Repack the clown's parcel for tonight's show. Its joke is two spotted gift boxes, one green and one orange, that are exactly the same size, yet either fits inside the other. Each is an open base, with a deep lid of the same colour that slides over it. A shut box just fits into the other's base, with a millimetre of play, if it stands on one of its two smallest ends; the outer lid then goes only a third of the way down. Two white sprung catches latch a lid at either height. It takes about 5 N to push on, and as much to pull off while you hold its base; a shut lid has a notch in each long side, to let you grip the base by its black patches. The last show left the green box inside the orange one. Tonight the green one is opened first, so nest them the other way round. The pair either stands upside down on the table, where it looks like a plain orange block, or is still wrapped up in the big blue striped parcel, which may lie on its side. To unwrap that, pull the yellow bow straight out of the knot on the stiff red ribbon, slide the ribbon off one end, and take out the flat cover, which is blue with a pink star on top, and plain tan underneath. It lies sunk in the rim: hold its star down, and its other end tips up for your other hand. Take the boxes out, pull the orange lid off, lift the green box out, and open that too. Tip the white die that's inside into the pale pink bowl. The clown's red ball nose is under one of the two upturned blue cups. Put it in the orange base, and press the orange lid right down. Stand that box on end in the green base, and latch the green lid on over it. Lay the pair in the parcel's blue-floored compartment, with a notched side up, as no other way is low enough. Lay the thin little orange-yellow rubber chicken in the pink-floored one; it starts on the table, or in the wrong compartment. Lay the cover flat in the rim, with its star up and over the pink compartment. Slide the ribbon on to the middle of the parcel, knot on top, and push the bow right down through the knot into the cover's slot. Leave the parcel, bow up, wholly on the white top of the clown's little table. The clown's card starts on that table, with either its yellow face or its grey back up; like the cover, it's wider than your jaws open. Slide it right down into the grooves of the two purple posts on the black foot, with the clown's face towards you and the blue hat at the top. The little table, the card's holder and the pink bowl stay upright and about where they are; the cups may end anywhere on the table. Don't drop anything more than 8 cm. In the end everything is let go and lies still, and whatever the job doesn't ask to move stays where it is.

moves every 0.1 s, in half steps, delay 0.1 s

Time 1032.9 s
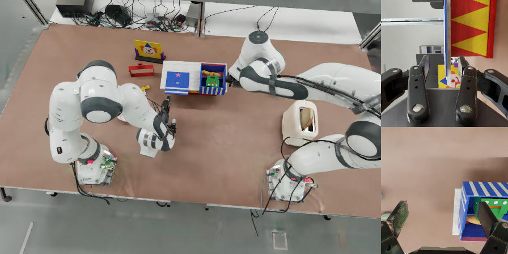C566 R568728408503599511400502505085e634625309 L477766412528501596498600499040e431648347

R525498458499502508500 L517504513502506496500
R525498458499504508500 L517504513502506496500
R523496458501504508500 L517504513502506496500
R519498460498504506500 L517504509502506496500
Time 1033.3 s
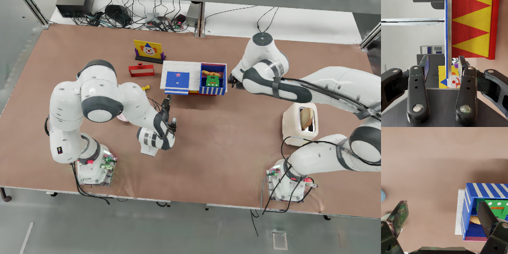C566 R571728406503599512400502505085e636625305 L477766414528501596499600500040e431648347

R515500463499502508500 L517504507500506496500
R512502467499502508500 L516504503500506496500
R508504469497502508500 L516504503500506496500
R506504469497502508500 L516504501500504496500
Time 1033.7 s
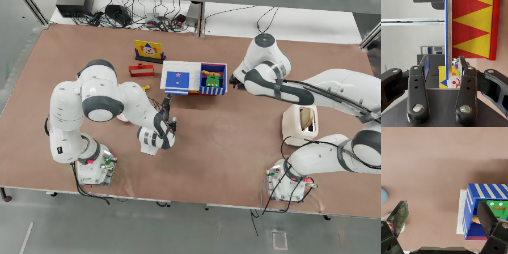C566 R573727405503599512400502505085e637625303 L478766415528501596499600500040e431648348

R506504471497502508500 L516504501500504496500
R506502471498504506500 L514504501500504496500
R506502471498504506500 L514506501
R506502471498504506500 L514506501
R506502471498504506500 L514506501
R506502471498504506500 L512506501
R506502471498504506500 L512506501
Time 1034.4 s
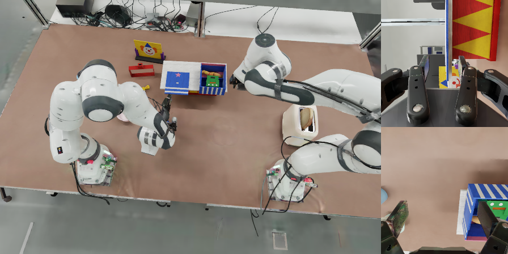C566 R573727405503599512400502505085e637625303 L478766415529500596499600500040e431648348

R504502474498502506500 L512506501
R502500480 L510504501
R501500488 L510504499
R498502494 L510502499
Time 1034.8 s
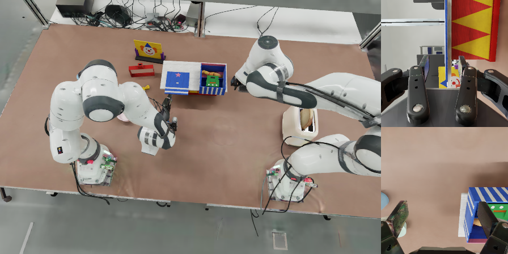C566 R574727402501599512400501507085e638626300 L478766415528501596499600500040e432649348

R496502498 L510502499
R494504500 L510502499
R494502500 L510502499
R494502500 L510502499
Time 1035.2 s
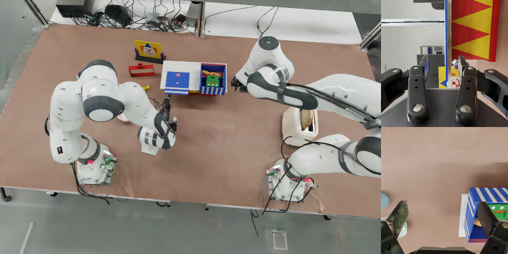C566 R574727401501599512400501507085e639626299 L478766415529501596499600500040e432649348

R494502500 L508504499
R494502500 L504504500
R494502500
R494502500
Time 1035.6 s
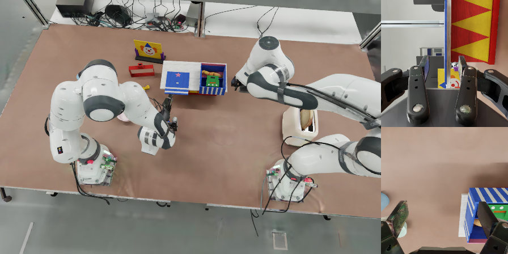C566 R574727401501599512400500506085e639626299 L479767415530501595500600499040e432649348

R494502502
R496502502
R498502502
R498502502
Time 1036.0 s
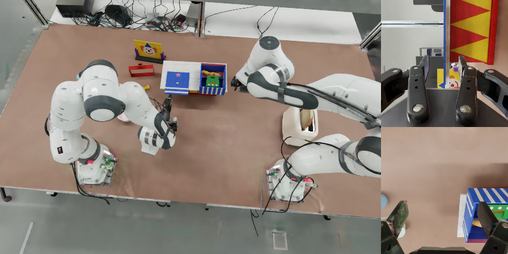C566 R574727401500599511400500506085e639626299 L479767415530501595500600499040e432649349

hold
R498502502 L505498514
L510498527
L511498539
L509500543
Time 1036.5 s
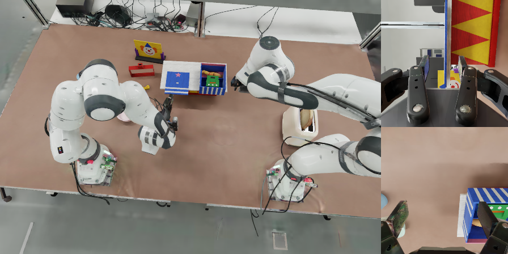C566 R573727401500599512400499506085e639626299 L481766416531500595501600500040e432649350

L509502539
L506506526
L507508519
L507508517
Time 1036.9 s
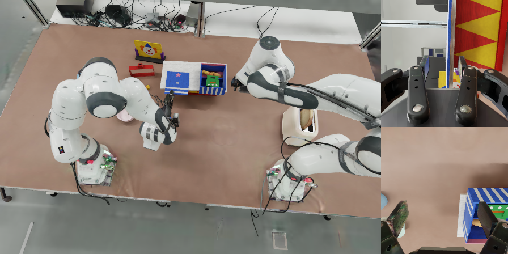C566 R573727401500599512400499506085e639626299 L481766422530498595502600501040e432650352

L507506519
L508506523
L508506523
L505506518498500506500
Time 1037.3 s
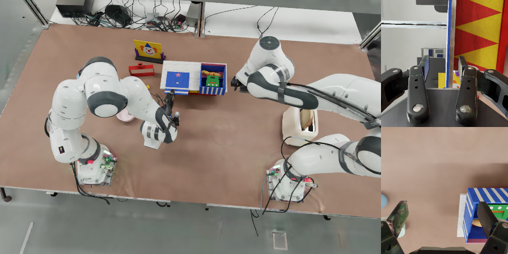C566 R573727401500599512400499506085e639626299 L482766424530498595503600501040e432650353

L505506512498500506500
L503506508498500506500
L502506506498500506500
L502504504498500506500
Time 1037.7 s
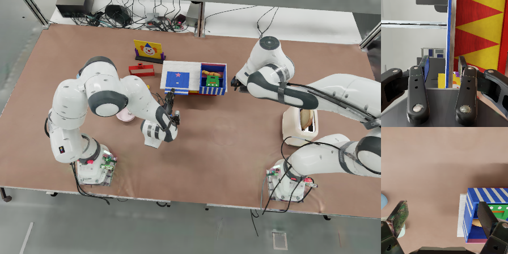C566 R573727401500599512400499506085e639626299 L483766425531498595503600501040e432651354

L502504504498500506500
L502504504498500506500
L502504504498500506500
L502504504498500506500
L502502504
L502500504
hold
L504498498
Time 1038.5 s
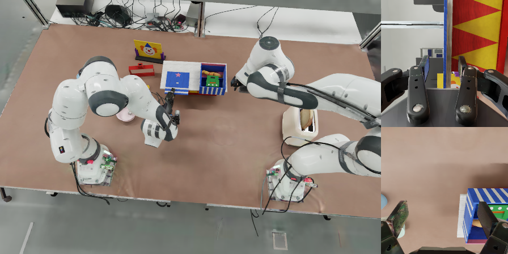C566 R573727401500599511400499506085e639626299 L483767426530500595501600500040e432651354

L504498496
L504498496
L504498496
L502498496
L502496496
L502496496
L502496496
L502496496
L502496496
L502496496
L500496498
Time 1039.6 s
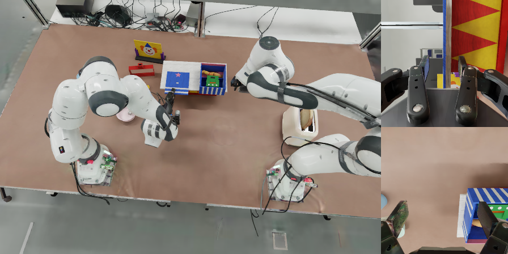C566 R573727402500599512400499506085e639626299 L483767426531500595500600500040e432651354

hold
L498496500
L498498500
L498498500
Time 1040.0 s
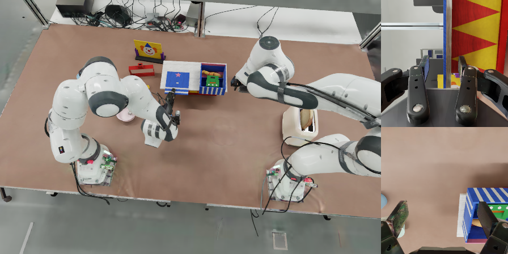C566 R573727402500599512400499506085e639626299 L483767426531500595500600500040e432651353

L498498500500500500460
L498498500500500500460
L498498500500500500461
L498498500498500500475
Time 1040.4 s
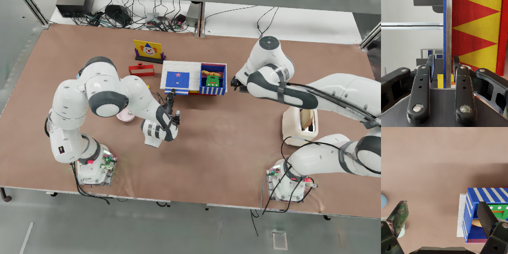C566 R573727402500599512400499506085e639626299 L483767426531500595500600500017e432651353

L498498498498500500490
hold
hold
hold
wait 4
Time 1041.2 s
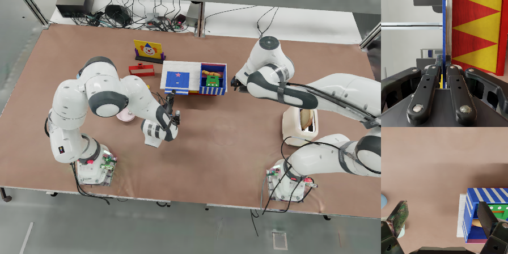C566 R573727402500599512400499506085e639626299 L483767426531500595500600500004e432651353

hold
hold
L496500498
L496500498
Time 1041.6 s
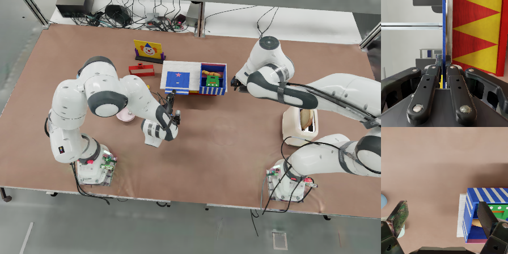C566 R573727402500599512400499506085e639626299 L484767426531500595500600500004e432650353

L496500498
L496500498
L496500500
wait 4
L504462500
L508422499
L532386502494500496497
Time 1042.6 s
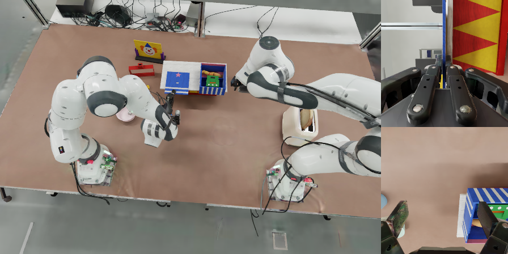C566 R573727402500599511400499506085e639626299 L483766425531501595499600499004e430649352

L554356502492500495497
L573344505487498493497
L581344506485496491497
L591358507483494491497
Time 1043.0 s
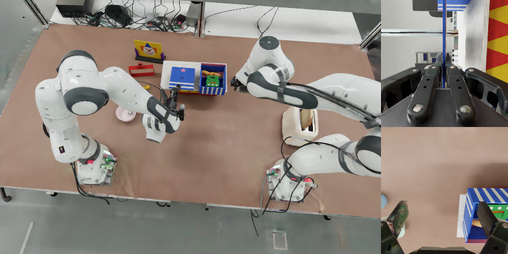C566 R573727402500599511400499506085e639626299 L492750425533506594500600493004e418638349

L603372510483494491497
L617394513481494489497
L630410516479492490497
L626440519477492490497
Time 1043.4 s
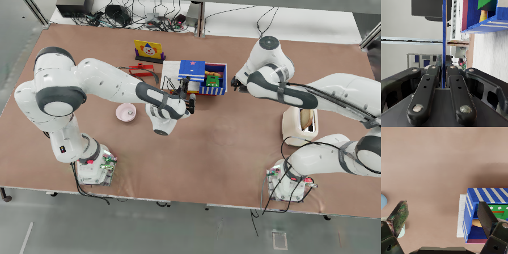C566 R573727402500599511400499506085e639626299 L506730423534514593503599484004e406632344

L622464521479490492497
L616482523479490494497
L588504523486490495497
L586528526486490495497
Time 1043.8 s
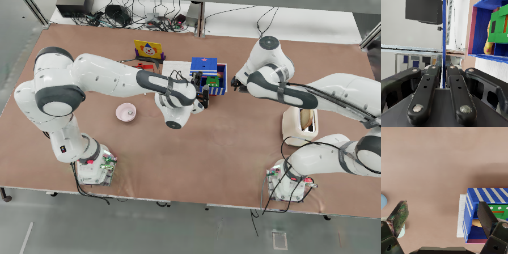C566 R573727402500599511400499506085e639626299 L521721423534522591507596474004e407632345

L578546526488490497497
L576550524488490497497
L572548525488490497497
L560540526490490497497
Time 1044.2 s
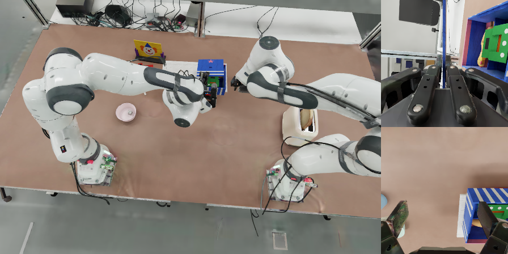C566 R573727402500599511400499506085e639626299 L529723423534527590508595469004e412635347

L546540525494490498497
L532540524496492498497
L524542522496492498497
L520542521496492498497
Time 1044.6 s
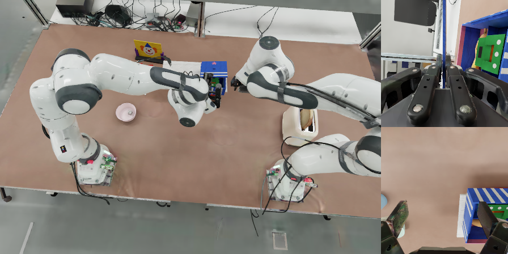C566 R573727402500599511400499506085e639626299 L534726423534529590508594467004e416637349

L522538520498492498497
L522538520498492496497
L524538520498492496497
L522532522498492494497
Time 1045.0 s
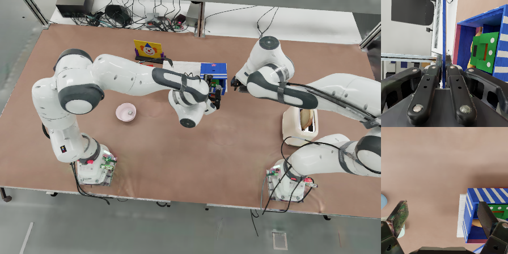C566 R573727402500599511400499506085e639626299 L534729423534530589507594466004e417638349

L522526522498492494497
L522520522500492494497
L522518520500492494497
L522518520500492494497
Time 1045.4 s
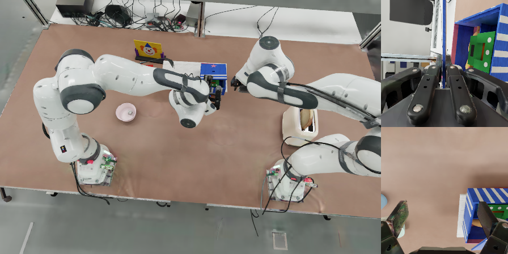C566 R573727402500599511400499506085e639626299 L534731424533530589507594466004e418639350

L522518520500492494497
L520520521500492494497
L520520521500492494497
L517520519500492494497
L515516517500492494497
L513514515500492494497
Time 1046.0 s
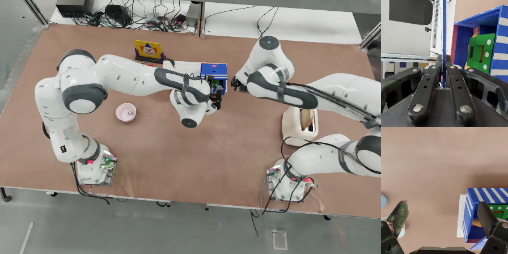C566 R573727402500599511400499506085e639626299 L535731424533531589507593465004e419639350

L513510515500492494497
L511510515500492496497
L511512515500492496497
L509514515500492496497
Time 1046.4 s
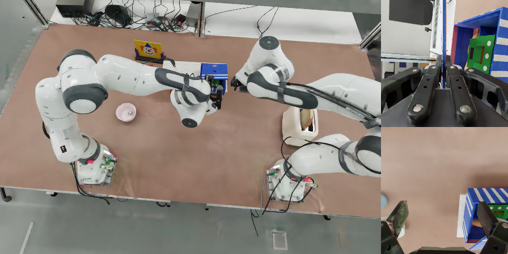C566 R573727402500599511400499506085e639626299 L535731424533531589508593465004e419640350

L509514513500492496497
L509514513500492496497
L509514513500492496497
L509514515500492496497
L509514515500492496497
L509514513500492496497
L507510512500494496497
L505508510500494496497
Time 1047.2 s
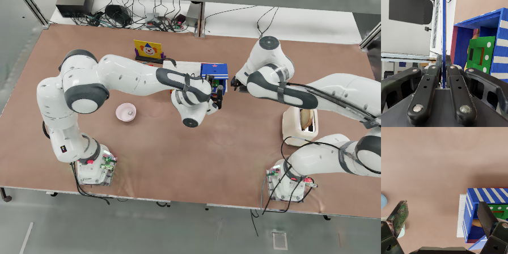C566 R573727402500599511400499506085e639626299 L536732425533530589508593465004e420640351

L505506508500494496497
L505506508500494496497
L505506508500494498497
L503506510500494498497
L503506510500494498497
L503506510500494498497
L503506508500494498497
L503506508500494498497
L505508508
L502508506
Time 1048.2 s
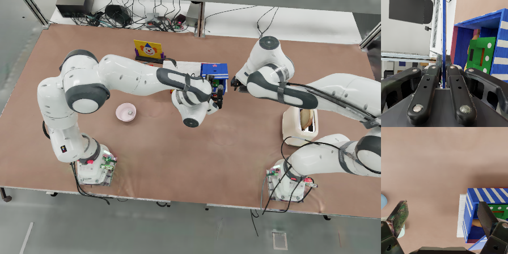C566 R573727402500599511400499506085e639626299 L536732425532530590509593465004e421641351

L502508506
L502506506
L502506506
L502506506
L500506506
L500506506
L502506504
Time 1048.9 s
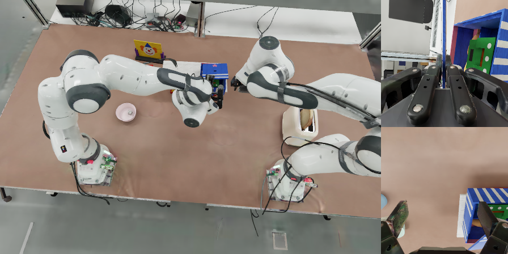C566 R573727402500599511400499506085e639626299 L536732426532530590509593465004e421641351

L502504504
L502504504
L500502504
L500502504
L500502504
L500502504
L500504502
L500504502
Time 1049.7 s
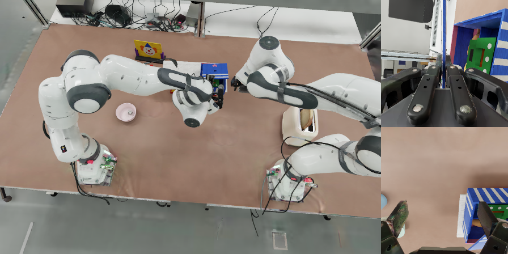C566 R573727402500599511400499506085e639626299 L536733426531530590510593465004e421641351

hold
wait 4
L501500490
L503498482502500500497
L502498478
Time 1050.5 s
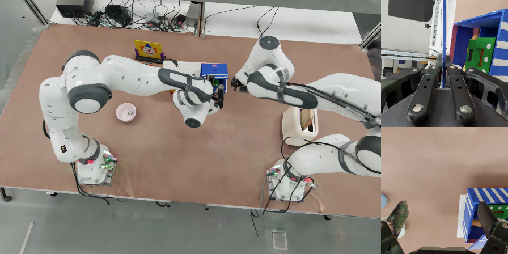C566 R573727402500599511400499506085e639626299 L536733426531530590510593465004e422642352

L502498480
L500500480
L498500480
L498498478
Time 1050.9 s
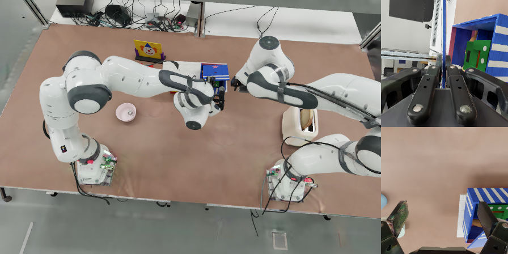C566 R573727402500599511400499506085e639626299 L537733423531530590511593465004e422642351

L498498476
L496498478
L495498484
L493498488
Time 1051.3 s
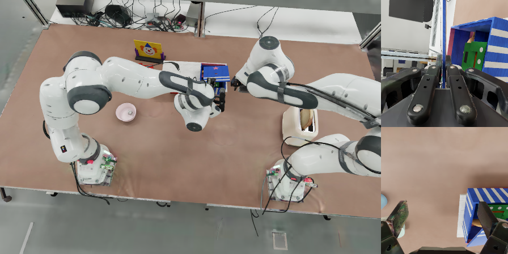C566 R573727402500599511400499506085e639626299 L538733421531530590511593465004e422642351

L493498490
L493498492
L493500492
L492500495
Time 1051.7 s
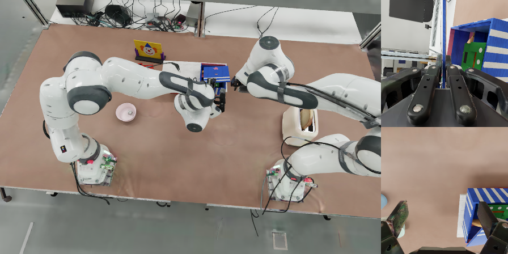C566 R573727402500599511400499506085e639626299 L538733421531530590511593465004e422642350

L492500495
L492500495
L492500495
L492500495
L492498495
L494498496
L494496498
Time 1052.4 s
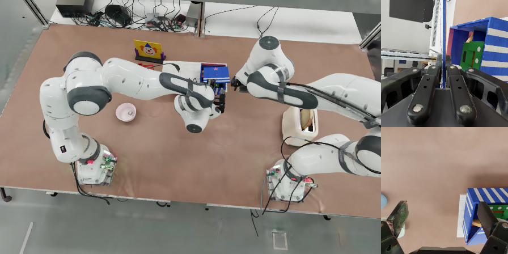C566 R573727402500599511400499506085e639626299 L538733420531530590510593466004e423642350

L494494500
L496494500
L496494500
L496494500
L496494500
L496494500
L496494500
L496494500
L496494498
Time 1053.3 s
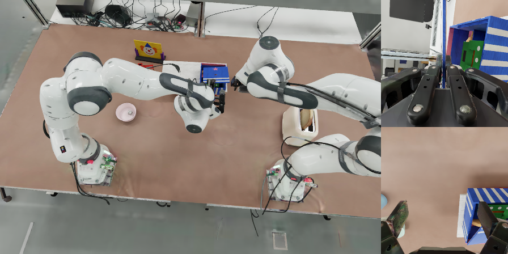C566 R573727402500599511400499506085e639626299 L537734420530530591510594466004e423642350

L496494498
L498494498
L498494498
L496494498
L496494498
L496494498
L498494498
L498494498
L498494498
L496494498
L496496498
L496496498
L498498498
hold
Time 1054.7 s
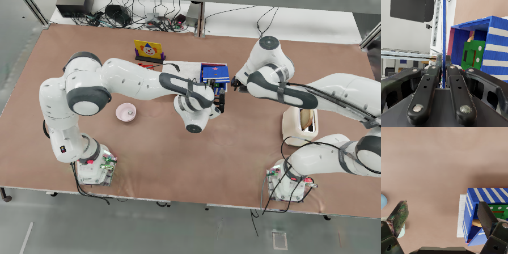C566 R573727402500599511400499506085e639626299 L537733420531529591510594466004e422641350

hold
L498504498
L498512498
L498516498
L500520500
L502522500
L504526502
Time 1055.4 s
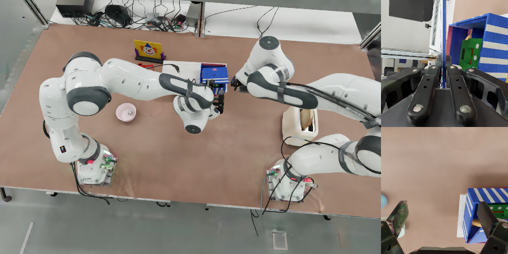C566 R573727402500599511400499506085e639626299 L536734420530530590510593466004e422641350

L504526502
L504526504
L500522504
L498518504
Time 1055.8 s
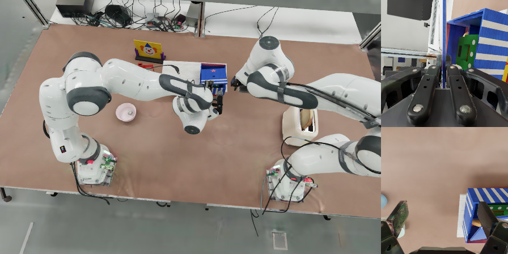C566 R573727402500599511400499506085e639626299 L535736419530531590511593465004e422641350

L494516506504504500497
L488516507504504502497
L490518507504504504497
L490518507505506508497
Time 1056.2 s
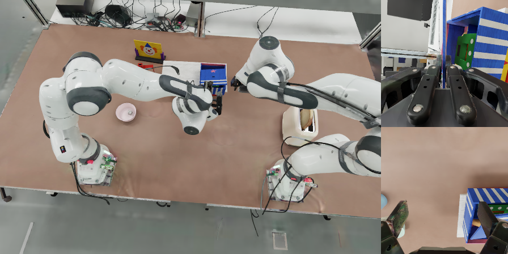C566 R573727402500599511400499506085e639626299 L534737419530530590510593466004e422641350

L492520507505506510497
L492522505505506514497
L492524505505506516497
L494524506505508518497
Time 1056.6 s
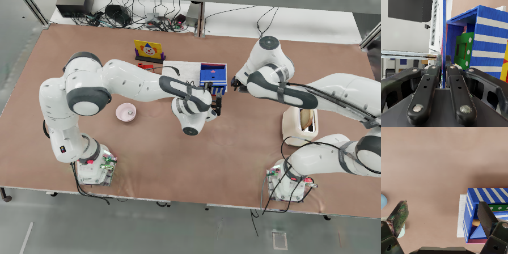C566 R573727402500599511400499506085e639626299 L534738419531530590507594467004e422641350

L496526502507506516497
L500526500509506513497
L502528496511504511497
L505528492513504509497
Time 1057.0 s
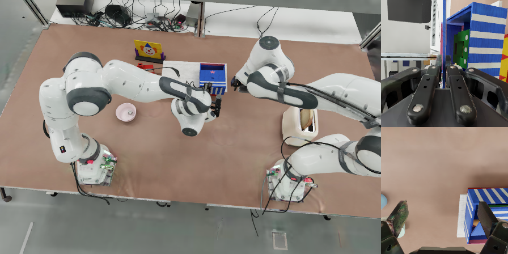C566 R573727402500599511400499506085e639626299 L533739418531529590503595468004e423641349

L511528489515504507497
L517528489516504505497
L519528489516504505497
L521528490516504503497
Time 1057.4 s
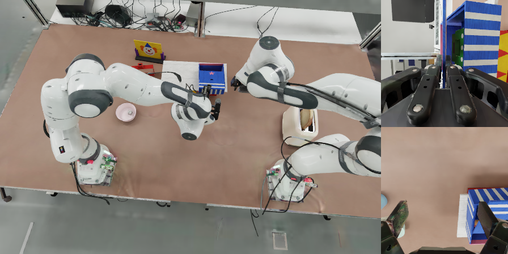C566 R573727402500599511400499506085e639626299 L532740416530526592500596473004e424642348

L521528490516504501497
L523526492516506499497
L523526492516506499497
L523526492516506499497
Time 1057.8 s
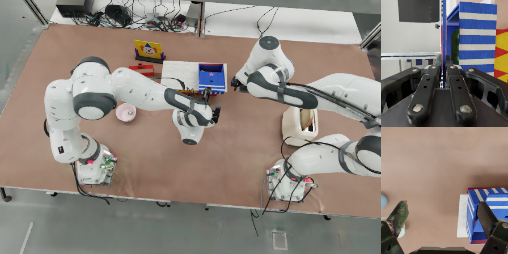C566 R573727402500599511400499506085e639626299 L532742414530520593499598479004e427645347

L525526490516506499496
L525526490518506499497
L527522492514506499497
L526520496510506497497
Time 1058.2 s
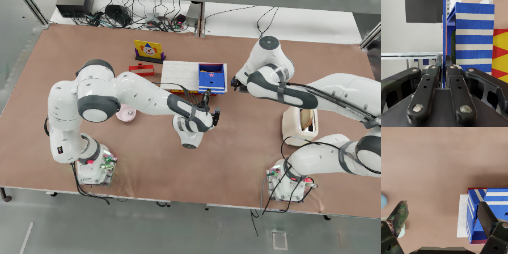C566 R573727402500599511400499506085e639626299 L532744412530514594499599486004e430647347

L526516502506506498497
L526512504504504498497
L527510506504504500497
L526510504504504500497
